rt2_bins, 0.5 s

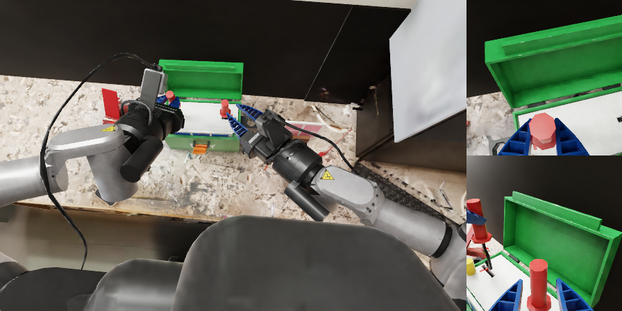R 418 36 217, 65 74 -20, 75 -66 -1, 29. L 431 194 231, 74 -15 -66, -18 -98 2, 19. Camera 125 17 914, 26 2 -97, 8 -100 0

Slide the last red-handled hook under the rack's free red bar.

0 128 129 128 128 128 128 179 127 129 124 132 128 130 255
